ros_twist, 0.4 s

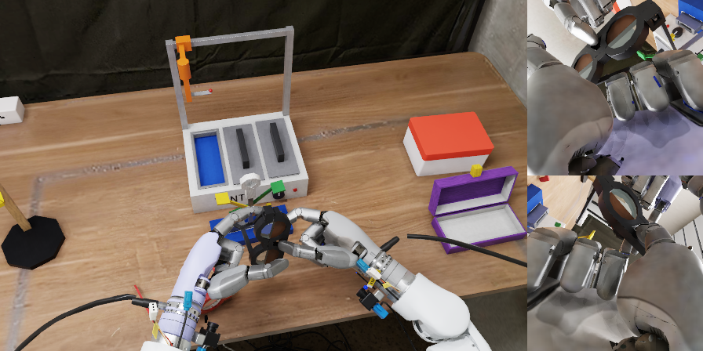R 416 -16 199, 0 100 0, -98 0 20, 8, tips -57 -152 226, -55 -169 228, -30 -142 132, -9 -144 128, 10 -152 121. L 403 3 215, 7 -98 -18, 99 9 -13, 92, tips -69 121 215, -70 230 215, -24 158 120, -4 160 116, 15 165 107. Camera 37 98 885, 59 -13 -79, -22 -98 0

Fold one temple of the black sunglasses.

right_twist: {linear: {x: 0.000, y: 0.000, z: 0.000}, angular: {x: 0.00, y: 0.00, z: 0.00}}
right_gripper: {position: 0.000}
right_thumb: {thumb_x: 0.000, thumb_y: 0.000, thumb_z: 0.000}
right_index: {index_x: 0.000, index_y: 0.000, index_z: 0.000}
right_middle: {middle_x: 0.000, middle_y: 0.000, middle_z: 0.000}
right_ring: {ring_x: 0.000, ring_y: 0.000, ring_z: 0.000}
right_little: {little_x: 0.000, little_y: 0.000, little_z: 0.000}
left_twist: {linear: {x: -0.026, y: 0.006, z: -0.019}, angular: {x: 0.01, y: 0.00, z: 0.00}}
left_gripper: {position: 0.095}
left_thumb: {thumb_x: 0.000, thumb_y: 0.000, thumb_z: 0.000}
left_index: {index_x: 0.000, index_y: 0.000, index_z: 0.000}
left_middle: {middle_x: 0.000, middle_y: 0.000, middle_z: 0.000}
left_ring: {ring_x: 0.000, ring_y: 0.000, ring_z: 0.000}
left_little: {little_x: 0.000, little_y: 0.000, little_z: 0.000}
